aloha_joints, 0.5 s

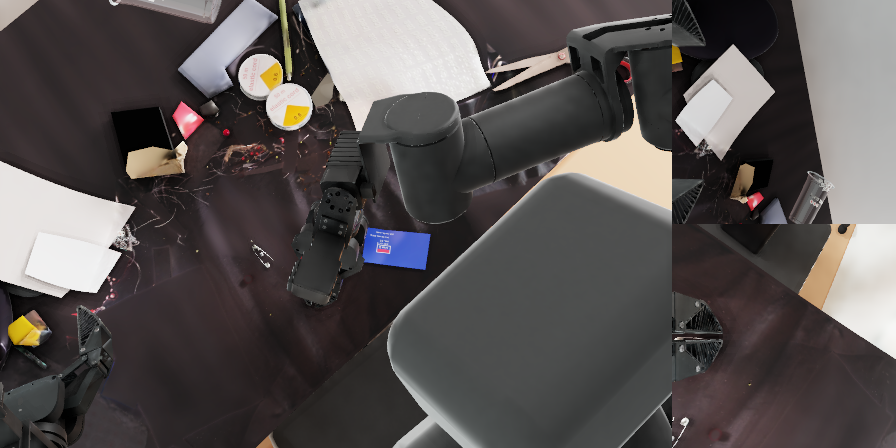R joints -33 -31 74 -112 16 34 66, 225 64 17, -28 42 -86, 84 55 -1, 7. L joints 23 12 27 -153 -5 73 -47, 366 327 204, 76 -22 -60, -25 -97 4, 108. Camera 138 91 1028, 14 -11 -98, -60 -80 0
[0.396, 0.208, 0.474, -2.669, -0.086, 1.277, -0.822, 1.00, -0.571, -0.543, 1.294, -1.958, 0.283, 0.596, 1.151, 0.07]

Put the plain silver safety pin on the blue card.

[0.396, 0.208, 0.474, -2.669, -0.086, 1.277, -0.822, 1.00, -0.654, -0.587, 1.298, -1.989, 0.267, 0.459, 1.278, 0.00]
